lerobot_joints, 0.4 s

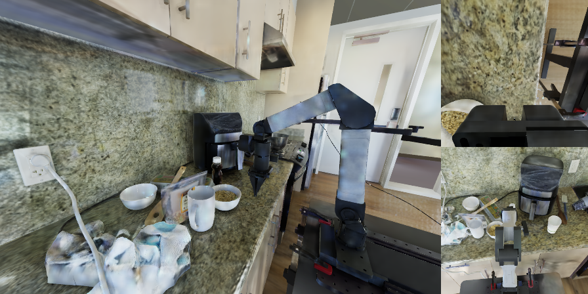R joints -6 97 70 -63 0 82, 292 14 75, -1 0 -100, -100 -4 1, 1. Camera 127 526 392, 52 -81 -26, -84 -54 2
{"j1.pos": -5.8, "j2.pos": 97.1, "j3.pos": 69.7, "j4.pos": -63.2, "j5.pos": 0.1, "j6.pos": 82.1, "grip.pos": 2}

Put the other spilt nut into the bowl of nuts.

{"j1.pos": 2.1, "j2.pos": 117.1, "j3.pos": 99.6, "j4.pos": -72.4, "j5.pos": 0.3, "j6.pos": 83.6, "grip.pos": 0}
